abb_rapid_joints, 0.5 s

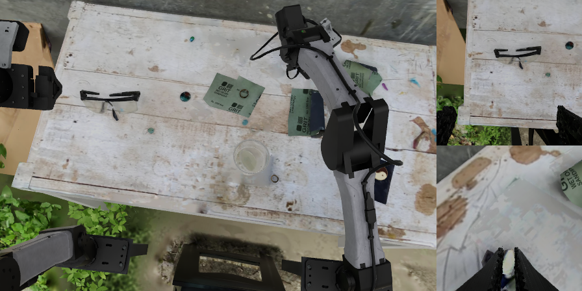R joints 19 152 134 -54 35 61, 568 -217 21, 41 -46 -78, -74 -67 0, 13. L joints 12 78 99 -84 6 10, 275 355 302, 45 0 -89, 1 -100 0, 94. Camera 41 9 806, 30 2 -95, 10 -99 1
T_ROB_R: MoveAbsJ [19.1,152.0,134.0,-54.4,35.2,61.0], vmax, fine, tool0;
T_ROB_R: g_MoveTo 12.8;
T_ROB_L: MoveAbsJ [12.4,77.8,98.5,-84.4,5.5,9.8], vmax, fine, tool0;
T_ROB_L: g_MoveTo 94.0;

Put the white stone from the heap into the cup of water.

T_ROB_R: MoveAbsJ [19.2,151.4,137.5,-59.0,35.2,60.9], vmax, fine, tool0;
T_ROB_R: g_MoveTo 10.1;
